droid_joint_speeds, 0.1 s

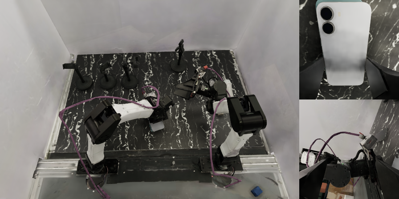R joints 5 100 35 78 -63 89, 323 -106 212, 35 93 8, 24 -1 -97, 90. L joints -56 109 72 -41 -22 -70, 240 9 33, 41 4 -91, 27 -96 8, 71. Camera -176 27 962, 51 1 -86, -2 -100 -2

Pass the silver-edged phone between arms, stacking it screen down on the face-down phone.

[0.00, 0.00, 0.00, 0.00, 0.01, 0.00, 0.00, -0.01, 0.01, 0.01, 0.01, -0.01, -0.01, 0.68]
